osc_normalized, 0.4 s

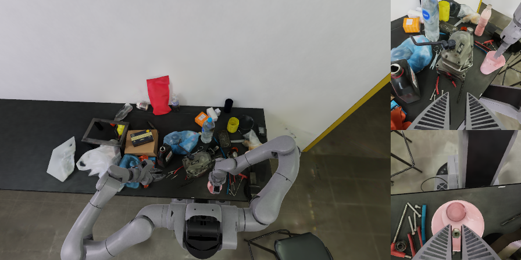R 257 -87 148, 0 0 -100, 11 99 0, 15. L 258 239 330, 29 -51 -81, -76 -64 12, 26. Camera -97 23 1524, 48 2 -88, 4 -100 0

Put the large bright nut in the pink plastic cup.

[-0.029, 0.015, -0.602, 0.007, -0.013, 0.009, 1.00, 0.000, 0.000, 0.000, 0.000, 0.000, 0.000, 0.56]
